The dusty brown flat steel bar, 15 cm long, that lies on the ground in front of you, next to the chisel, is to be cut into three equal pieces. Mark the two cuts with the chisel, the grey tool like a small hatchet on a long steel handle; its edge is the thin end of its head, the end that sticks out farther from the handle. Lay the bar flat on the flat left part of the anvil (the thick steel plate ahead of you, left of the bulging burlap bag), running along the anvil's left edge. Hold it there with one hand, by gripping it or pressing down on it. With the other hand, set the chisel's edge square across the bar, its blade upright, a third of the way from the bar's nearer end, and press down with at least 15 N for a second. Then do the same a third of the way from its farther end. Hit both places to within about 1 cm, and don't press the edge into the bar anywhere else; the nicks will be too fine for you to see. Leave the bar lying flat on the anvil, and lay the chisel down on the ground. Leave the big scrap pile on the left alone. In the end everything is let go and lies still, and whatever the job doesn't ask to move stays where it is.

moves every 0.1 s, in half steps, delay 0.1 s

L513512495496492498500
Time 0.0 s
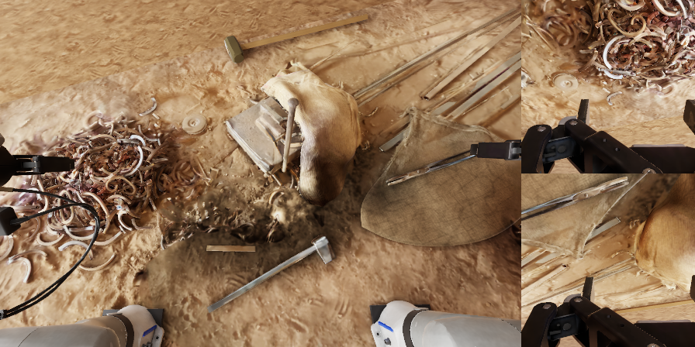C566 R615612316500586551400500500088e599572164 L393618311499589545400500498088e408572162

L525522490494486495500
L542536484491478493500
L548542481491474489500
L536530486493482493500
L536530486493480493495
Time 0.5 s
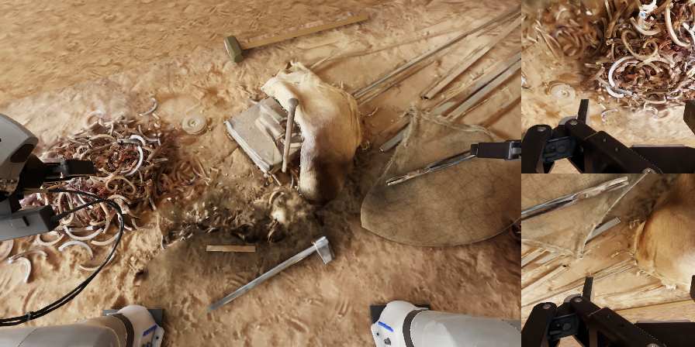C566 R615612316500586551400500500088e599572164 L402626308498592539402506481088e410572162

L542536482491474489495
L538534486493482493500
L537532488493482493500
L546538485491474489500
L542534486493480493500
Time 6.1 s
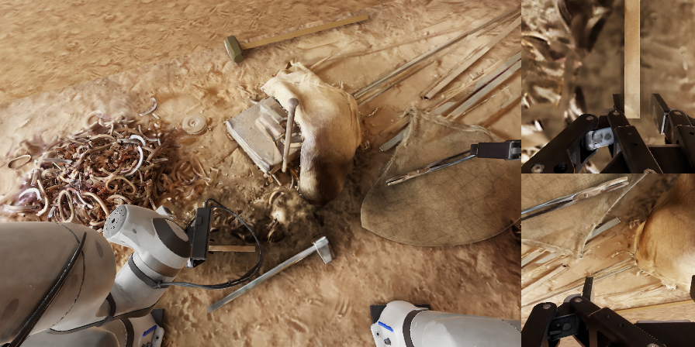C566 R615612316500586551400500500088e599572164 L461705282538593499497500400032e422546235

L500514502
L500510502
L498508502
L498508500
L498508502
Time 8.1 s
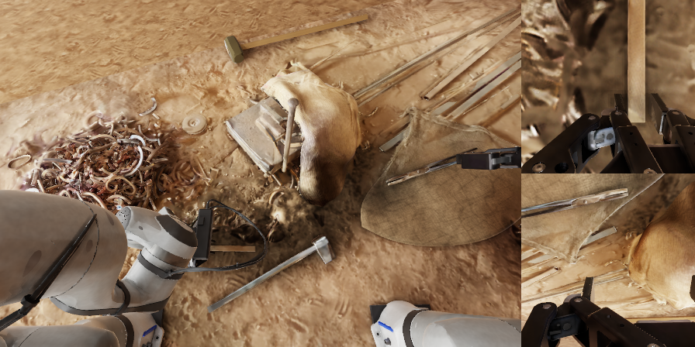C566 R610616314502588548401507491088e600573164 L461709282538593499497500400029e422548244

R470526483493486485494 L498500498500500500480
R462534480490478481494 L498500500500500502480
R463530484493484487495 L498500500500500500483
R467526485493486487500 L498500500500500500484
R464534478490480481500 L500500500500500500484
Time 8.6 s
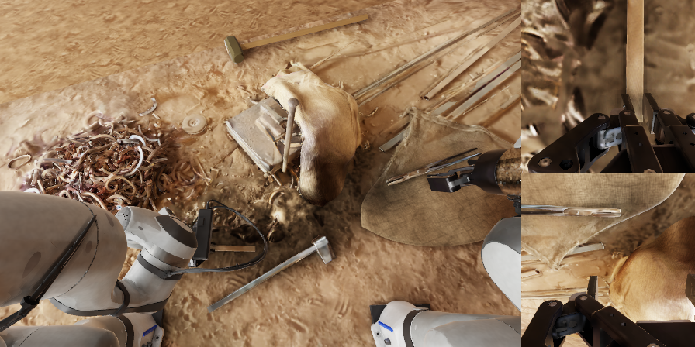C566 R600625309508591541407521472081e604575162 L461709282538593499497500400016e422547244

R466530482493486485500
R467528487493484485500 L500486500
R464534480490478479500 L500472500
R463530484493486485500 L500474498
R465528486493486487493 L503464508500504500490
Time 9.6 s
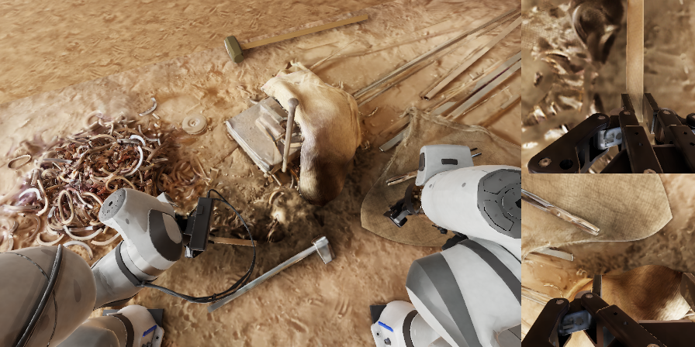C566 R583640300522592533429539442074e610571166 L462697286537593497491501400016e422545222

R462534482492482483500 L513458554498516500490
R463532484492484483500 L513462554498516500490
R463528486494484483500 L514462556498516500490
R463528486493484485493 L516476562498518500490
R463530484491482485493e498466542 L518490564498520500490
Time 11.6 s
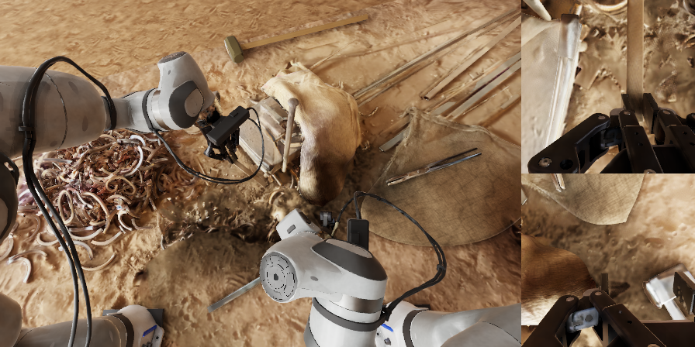C566 R549669284551580532498538407063e594547204 L478683347530591473434500425016e411561274

R460534480492484483500 L521498572498520500490
R477518494495492491500 L509506547498512500490
R478514496497490492500 L509506545498508502490
R473520489495484485500 L513502552500508502490
R460534480492482483500 L521508572498510500490
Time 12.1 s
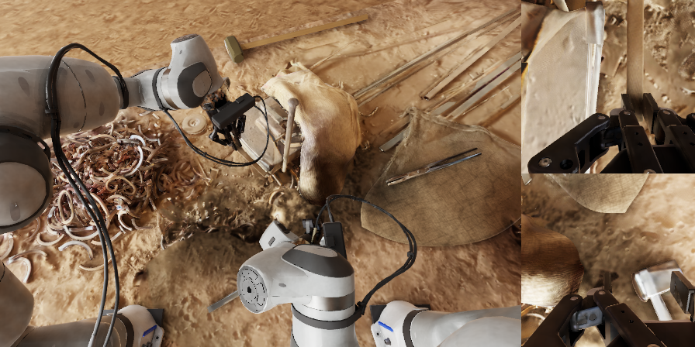C566 R543675281555576535515532406058e587546218 L481682360527591470425500434016e412570284

R459534488490484483500 L517516574498508500490
R463530490494484483500 L515512572500506500490
R465528484495484485500 L517506566500506502490
R477514492497492492500 L512506539
R481514494497492492493 L505508527
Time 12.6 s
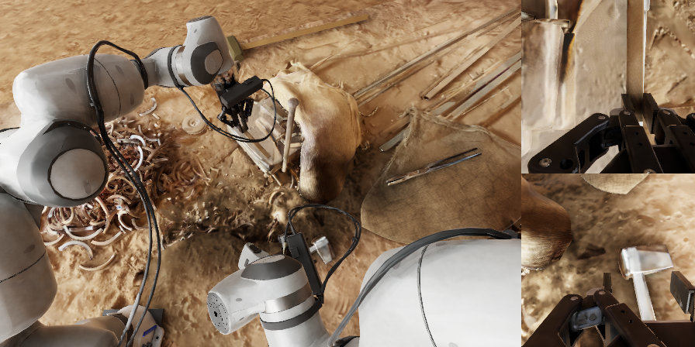C566 R533683277560570538533521408058e576549243 L486685377525591468421500438016e418586295

R475516491495486487493 L502504524500502500490
R473524487495488487494 L503504526
R478520496497492490500 L506508521500504502490
R484512498497494494500 L505506515
R487508493499494494500 L501502508
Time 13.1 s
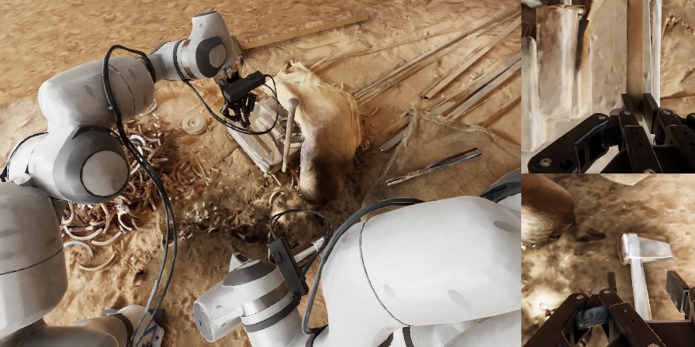C566 R528687275563567541542515411051e569555254 L487686382525591467420500440016e421594298

R488506497498496496500 L500502504
R488508499498494496500 L498504502
R488510499496494496500 L500504500
R490510497499496494500
R492506497498498496500
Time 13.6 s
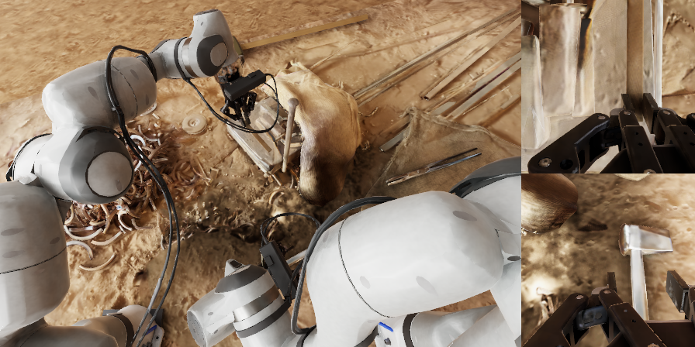C566 R525690273563565543548510413051e565559257 L487686383524591467420500440016e422596299

R494504499
hold
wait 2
R508528503500500500491 L502512504
R514552505500500500491 L501520506
R518560504500500500493 L503522506
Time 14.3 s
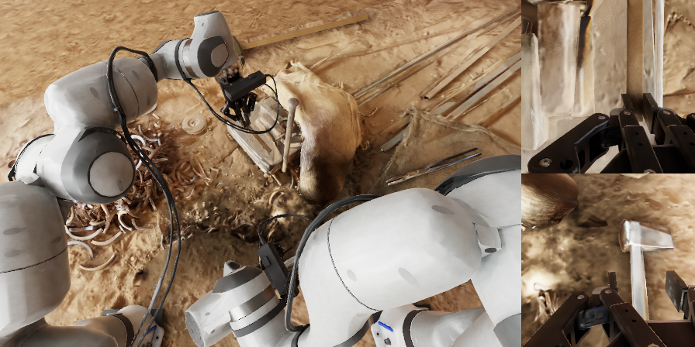C566 R525693273564564543549509413045e562561259 L487687383524591467420499440016e422597299

R508546503500500500493 L504518504
R500530502502500500493 L502514504
R500528500502500500495 L502514504
R502526500 L502514504
R500516502 L500506502
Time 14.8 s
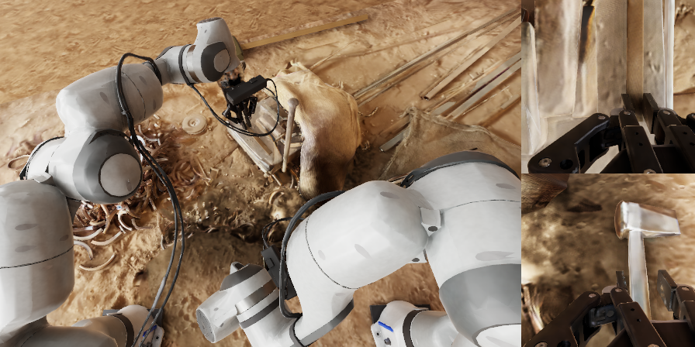C566 R528704273564564543549510413035e558567265 L488692384524591467420499440016e423600300

R498512502 L500508502
R498512500 L500512502
R500512498 L500510500
R500510500 L502508500
R498508500 L500506500
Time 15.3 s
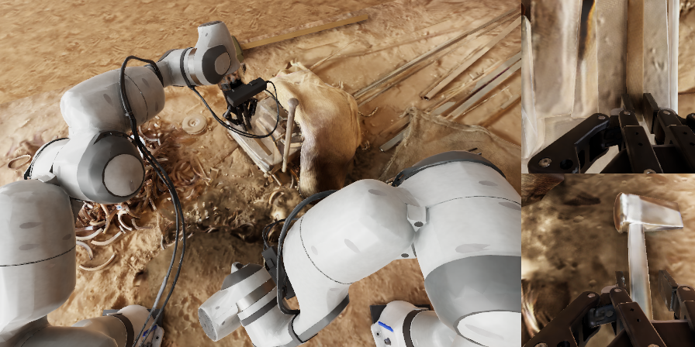C566 R528707274564564543549510413036e556569266 L488694384524591467420499440016e423602301

R498510500 L500508500
R498510500 L500510500
R500506500 L500510500
R500506500 L500510500
R500506500 L500510500
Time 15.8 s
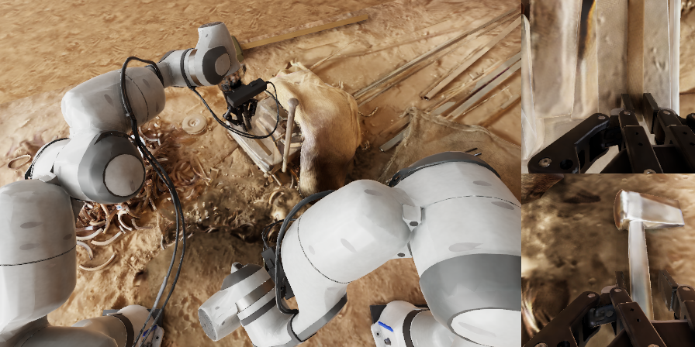C566 R527708274564564543549510413036e556570266 L488695384524591467420499440016e423602301

R500506500 L500510500
R500506500 L500510502
R500506500 L500510500
R500506500 L500510502
R500506500 L500510502
R500506500 L500510502
R500506500 L500510500
R500502500 L500510500
R500498498 L500510500
R500498498500500500484 L500510500
R500498498500500500484 L500510500
R500498498500500500467 L500510500
R500498498500502500477 L500510500
R500498502500500500481 L500510500
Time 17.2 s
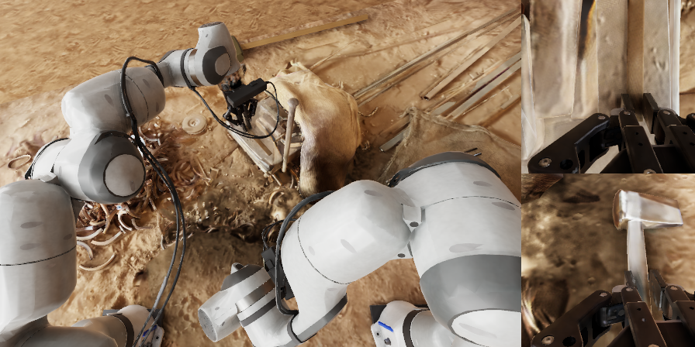C566 R527708273564564543549510413019e556570266 L488695384524591467420499440016e423602301

R500498500500500500481 L500510500
R500482502500500500481 L500510500
R500468502 L500510500
R489440513508498505490 L500510500
R478424520517498508490 L500510500
R462422534527498513490 L500510500
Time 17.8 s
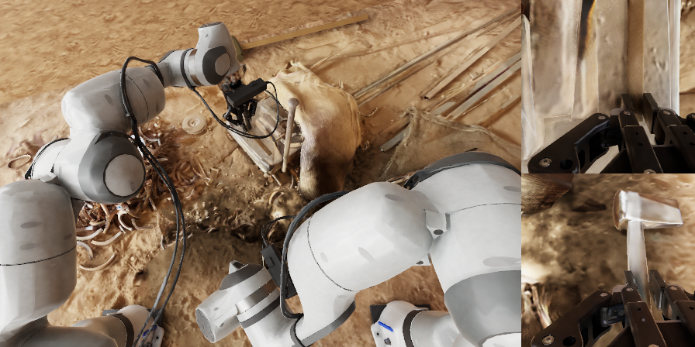C566 R525700275562564546549514414019e559566263 L488695384524591467420499440016e423602301

R456428542531498515490 L500510500
R451448549530496517490 L500510500
R455462550529496515490 L500510500
R468480537519498510490 L500510500
R466480539521498510490 L500510500
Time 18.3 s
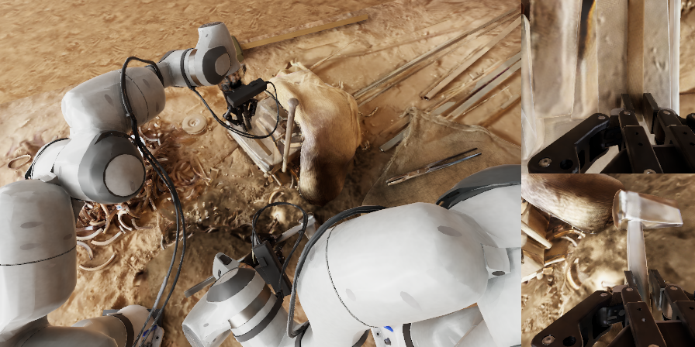C566 R514687286551560562547541422019e561560255 L488695384524591467420499440016e423602301

R457474546525498513490 L500510500
R462476540521496510490 L500510500
R464478537521498510490 L500510500
R459474546527498513490 L500510500
R462478540523498510490 L500510500
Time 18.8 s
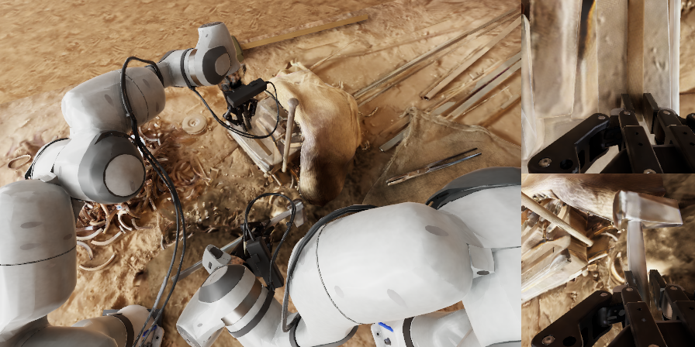C566 R505682296543552573542560432019e559561255 L488695384524591467420499440016e423602301

R464482541521498512490 L500510500
R463476550525498515490 L500510500
R465476545521496510490 L500510500
R467482545521498510490 L500510500
R466482553527498515490 L500510500
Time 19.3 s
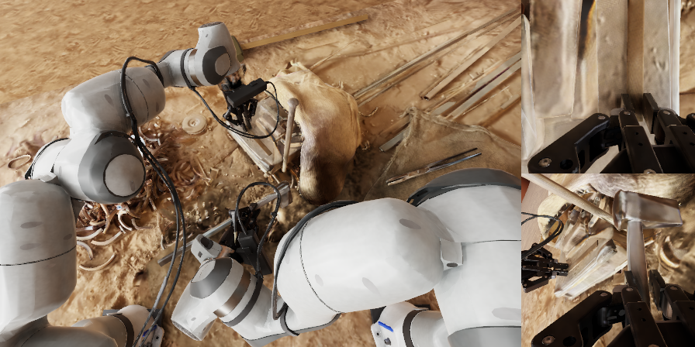C566 R496678307537543583535576445019e555564256 L488695384524591467420499440016e423602301

R469482549523498512490 L500510500
R469484549521498512490 L500510500
R466478553525496515490 L500510500
R469480547523496510490 L500510500
R471484549521498512490 L500510500
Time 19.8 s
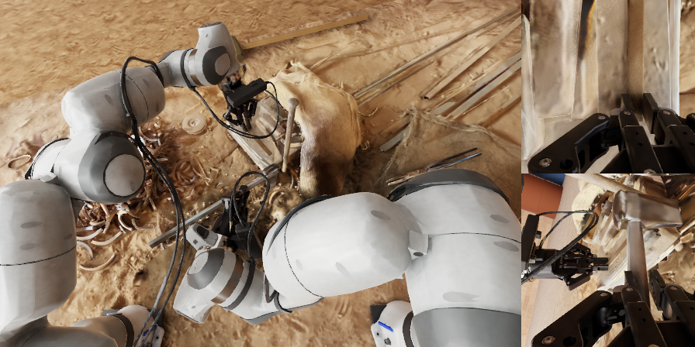C566 R489675319530531590526589461019e552568258 L488695384524591467420499440016e423602301

R466478555525498515490 L500510500
R469480551521498512490 L500510500
R480494554517498510490 L500510500
R488498561517498510490 L500510500
R487496567515498508490 L500510500
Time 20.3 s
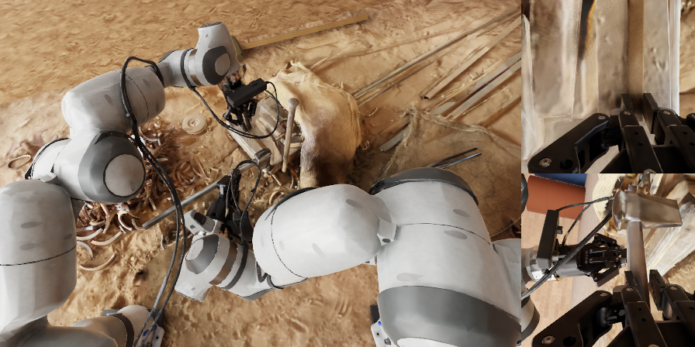C566 R482674334526518595515596478019e547575262 L488695384524591467420499440016e423602301

R489502565513498507490 L500510500
R490500555512498505490 L500510500
R495500548510498505490 L500510500
R494498540508500505490 L500510500
R493494529508498503490 L500510500
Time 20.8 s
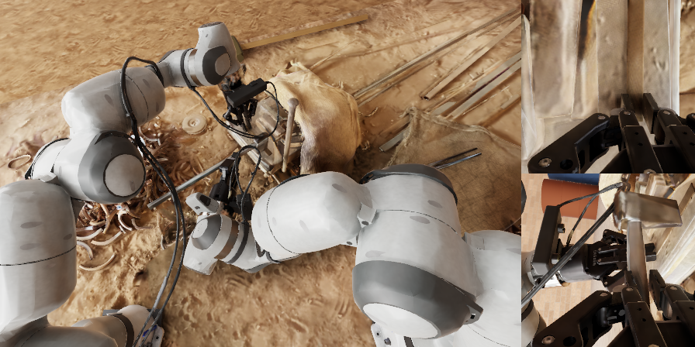C566 R481676349524512596509599486019e545581266 L488695384524591467420499440016e423602301

R496496524506500503490 L500510500
R496496520506498503490 L500510500
R496494520 L500510500
R496494518 L500510500
R496494516506500503490 L500510500
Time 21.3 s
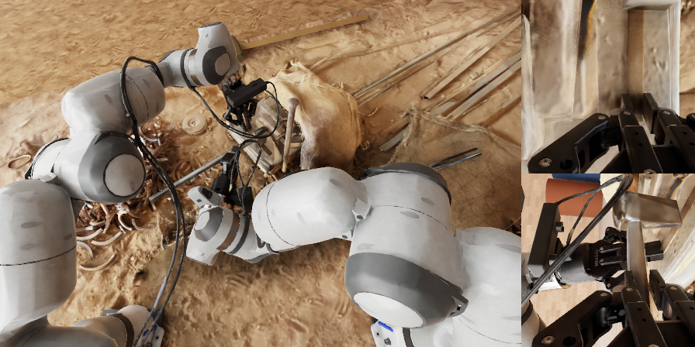C566 R481677354523509597507599489019e545583268 L488695384524591467420499440016e423602301

R494494518506500503490 L500510500
R494494516 L500510500
R495492510 L500510500
R496490504 L500510500
R498490502 L500510500
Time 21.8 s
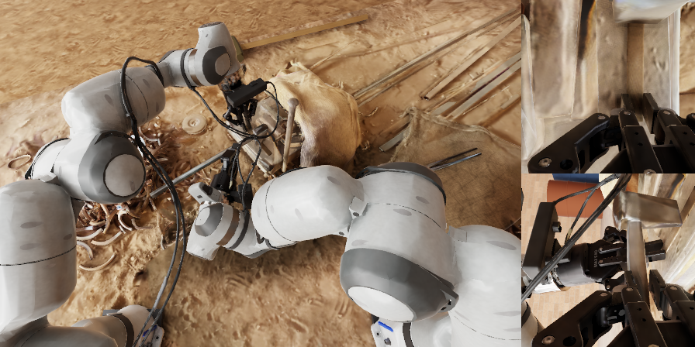C566 R481678357524509597506599490019e544585269 L488695384524591467420499440016e423602301

R498490502 L500510500
R500492502 L500510500
R500496500 L500510500
L500510500
L500510500
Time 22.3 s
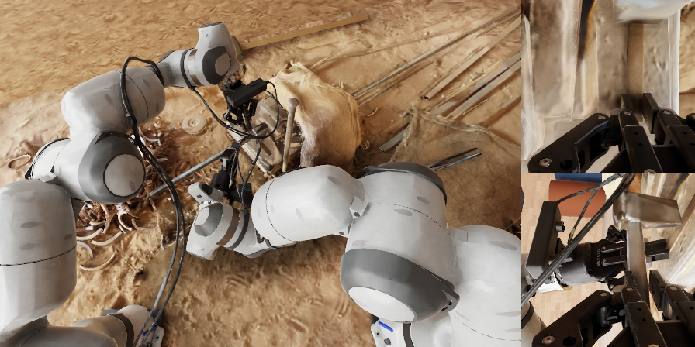C566 R481677357523508597506599491019e544585269 L488695384524591467420499440016e423602301

L500510500
L500510500
R507500491 L500510500
R512502481 L500510500
R512508483 L500510500
R505516492 L500510500
R500516502 L500510500
R500516502 L500510500
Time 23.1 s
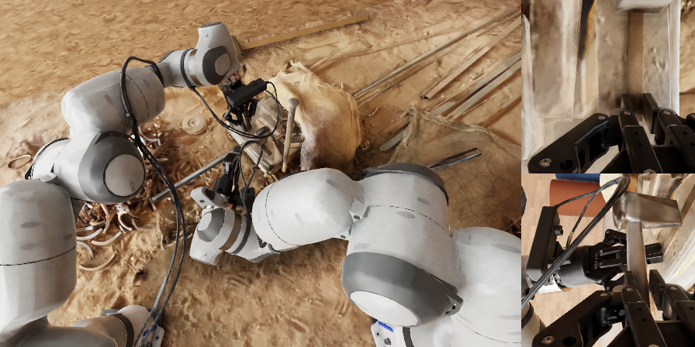C566 R482679355523507597506599491019e544584268 L488695384524591467420499440016e423602301

R502514500500500504490 L500510500
R506520499495500508490 L500510500
R510526497493500507490 L500510500
R512528497491502507490 L500510500
R514530497491502507490 L500510500
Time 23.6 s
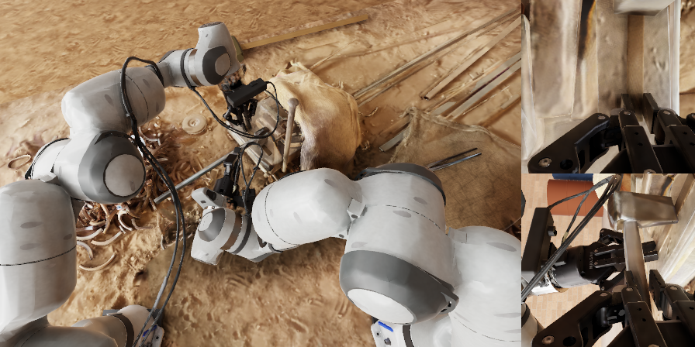C566 R482680355522508597503600491019e544585269 L488695384524591467420499440016e423602301

R517538496489502509490 L500510500
R519542496487502509490 L500510500
R521548496487504511490 L500510500
R521548496487504509490 L500510500
R520544498489504505490 L500510500
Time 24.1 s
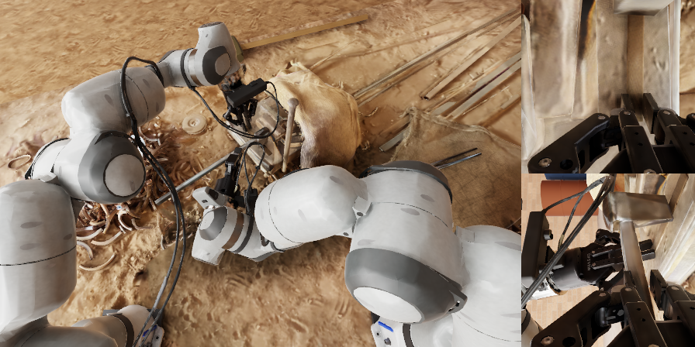C566 R482681354521511597498599489021e545583269 L488695384524591467420499440016e423602301

R520542498490504503490 L500510500
R520540500490504503490 L500510500
R520540500490504503490 L500510500
R520540500490504503490 L500510500
R520540500490504503490 L500510500
R520540500490504503490 L500510500
R520540498490504503490 L498510500
R520540498490504503490 L498510500
R520540498490504503490 L498510500
R520540498490504503490 L498510500
R520540498492504503490 L498510500
R520540498492504503490 L498510500
R520540498492504503490 L500510500
R520540498490504503490 L498510500
R520540500490504503490 L498510500
R520540500490504503490 L498510500
R520540498492504503490 L498510500
R520540498492504503490 L498510500
R520540498492504503490 L498510500
R520540500490506503490 L498510500
R520540500490506503490 L498510500
R520540500490504503490 L498510500
R520540498492504503490 L498510500
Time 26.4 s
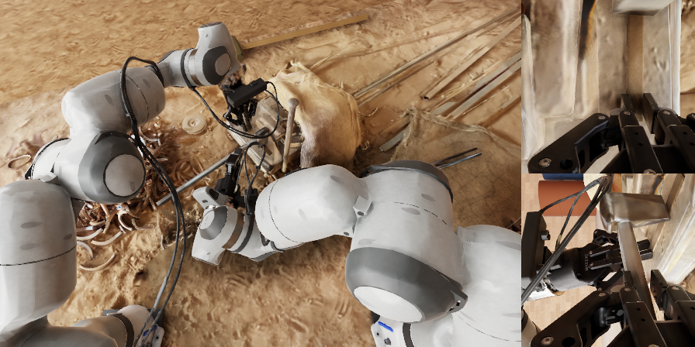C566 R482681354521512597498599488021e545583269 L488695384524591467420499440016e424602301

R520540498492504503490 L498510500
R520540498492504503490 L498510500
R520540498492504503490 L498510500
R514528499496504498490 L498510500
R508514501499504492490 L498510500
R502502502503504488490 L498510500
R494486503507502489490 L498510500
R494476503505500494490 L498510500
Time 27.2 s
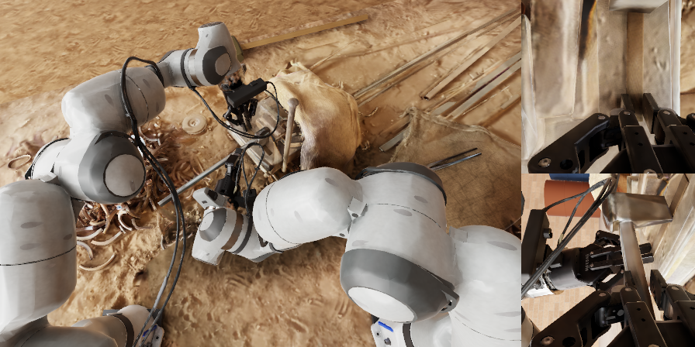C566 R483681355523508597505599490020e544585269 L488695384524591467420499440016e424602301

R494474501500500498481 L498510500
R495478512498500500481 L498510500
R490484519498502500481 L498510500
R474500536 L498510500
R465504547 L498510500
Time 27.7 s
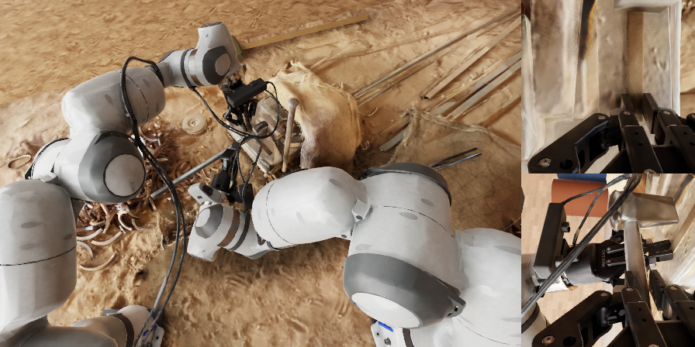C566 R480675357523507597506599492019e544584268 L488695384524591467420499440016e424602301

R463512547 L498510500
R472512537 L498510500
R482514520 L498510500
R491516509 L498510500
R498518502 L498510500
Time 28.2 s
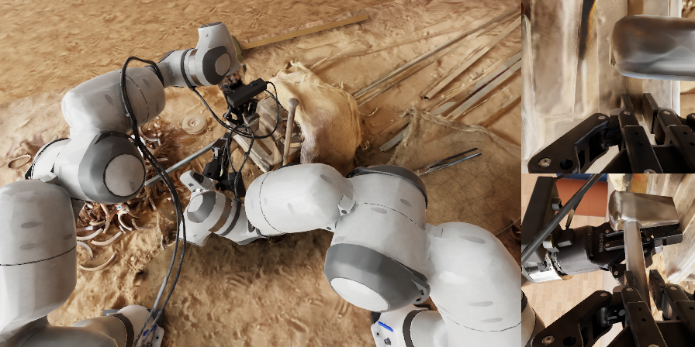C566 R474677366524507597506599491019e542591271 L488695384524591467420499440016e424602301

R498516500 L498510500
R498514502 L498510500
R498514502 L498510500
R502516500498500504490 L498510500
R506518501495500508490 L498510500
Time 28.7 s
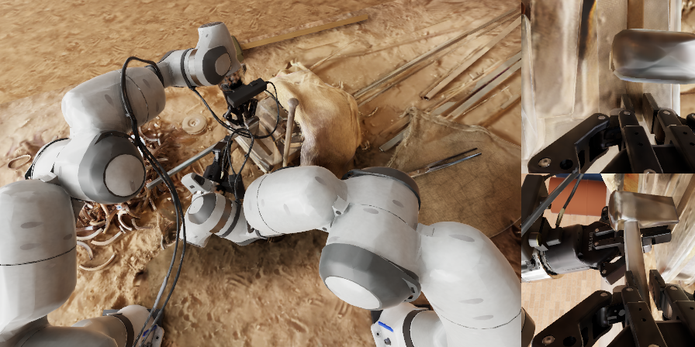C566 R474681366523507597506599491019e541594272 L488695384524591467420499440016e424602301

R508520499493500509490 L498510500
R510526499491500509490 L498510500
R512532497491502507490 L498510500
R512538497489502509490 L498510500
R517544496487502509490 L498510500
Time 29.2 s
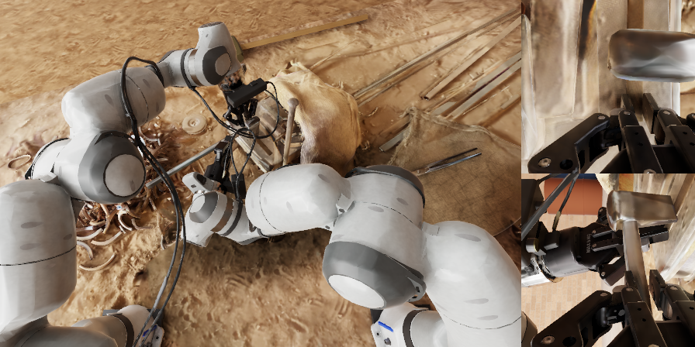C566 R474681366523509597501600490019e542592272 L488695384524591467420499440016e424602301

R519548496487502511490 L498510500
R519546496487502507490 L498510500
R518544498489504505490 L498510500
R518542500490504503490 L498510500
R518540500490504503490 L498510500
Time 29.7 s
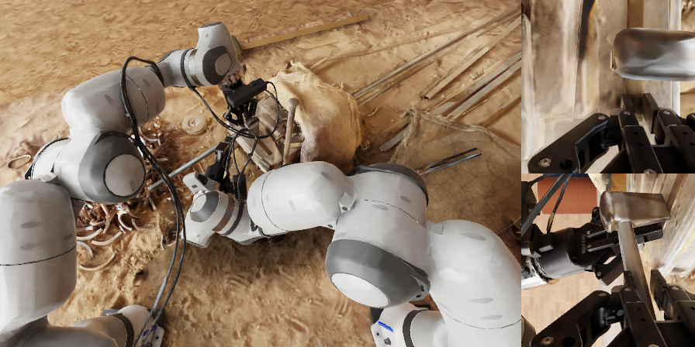C566 R474682365521512597498599488021e542591272 L488695384524591467420499440016e424602301

R518540500492504503490 L498510500
R518540500491504505490 L498510500
R518540500491504505490 L498510500
R518540500490504503490 L498510500
R518540500490504503490 L498510500
R518540500490504503490 L498510500
R518540500492504503490 L498510500
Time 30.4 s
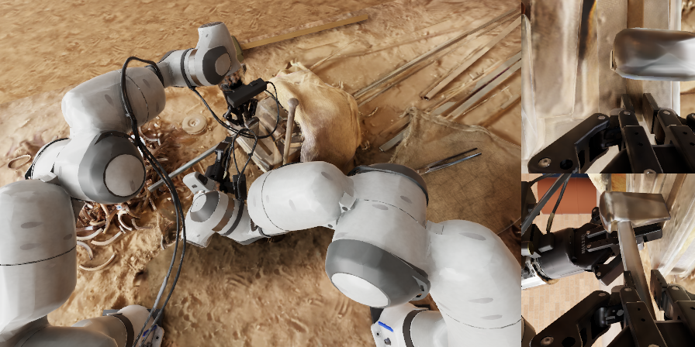C566 R474682365521512597498599488021e542592272 L488695384524591467420499440016e424602301

R518540500492504503490 L498510500
R518540500492504503490 L498510500
R518540500492504503490 L498510500
R518540500492504503490 L498510500
R518540500492504503490 L498510500
R518540500492504503490 L498510500
R518540500492504503490 L498510500
R518540500492504503490 L498510500
R518540500492504503490 L498510500
R518540500492504503490 L498510500
R514528501494504497490 L498510500
R508516503499504492490 L498510500
R502502504503502490490 L498510500
R494486503507502489490 L498510500
R492474503505500492490 L498510500
R494470503502500498481 L498510500
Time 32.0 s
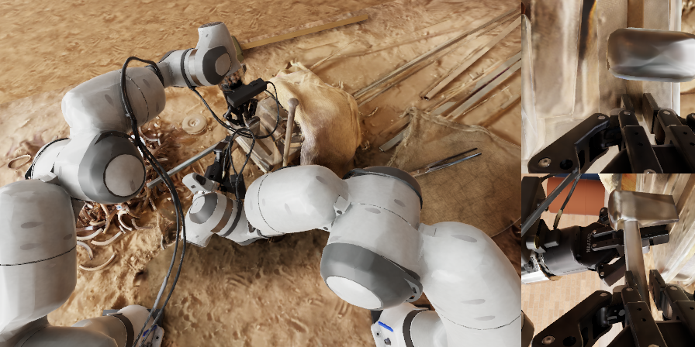C566 R474680366523507597506599491019e541592271 L488695385524591467420499440016e424602301

R507478475494500497482 L498506500
R516484445490502495482 L500504500
R516486421489502493490 L500500500
R509490451494502495490
R510496459492502495490 L500500500500500500514
